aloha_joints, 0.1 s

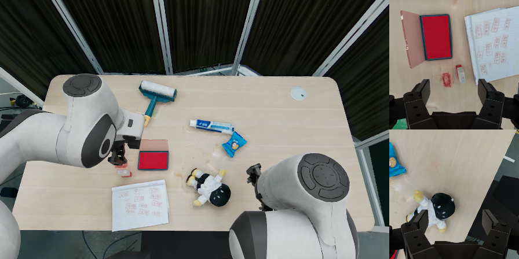R joints 9 -40 1 -159 1 120 29, 323 -195 275, 2 0 -100, -91 -42 -2, 67. L joints -2 -10 -4 -139 0 123 39, 434 210 228, -11 2 -99, -99 -1 11, 60. Camera 253 -22 905, 37 2 -93, 7 -100 1
[-0.026, -0.169, -0.067, -2.434, 0.005, 2.153, 0.677, 0.70, 0.164, -0.706, 0.010, -2.782, 0.010, 2.101, 0.513, 0.79]

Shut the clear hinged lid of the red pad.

[-0.038, 0.051, -0.083, -2.273, -0.019, 2.168, 0.621, 0.62, 0.222, -0.652, 0.009, -2.819, 0.005, 2.174, 0.407, 0.72]
